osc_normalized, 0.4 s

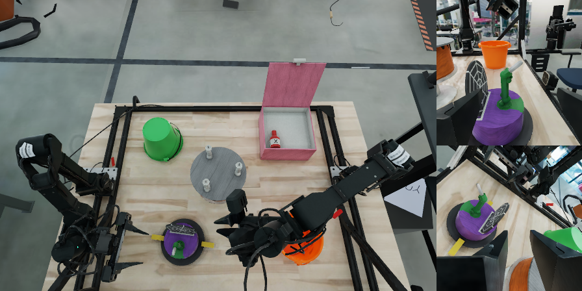R -173 13 259, 11 85 -51, 80 23 55, 21. L -220 246 157, -10 -99 -9, -99 10 0, 74. Camera -254 5 919, 44 1 -90, -1 -100 -2

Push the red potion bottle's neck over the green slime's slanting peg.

[0.246, -0.557, 0.207, -0.272, -0.466, 0.454, 0.49, 0.000, 0.000, 0.000, 0.000, 0.000, 0.000, -0.87]
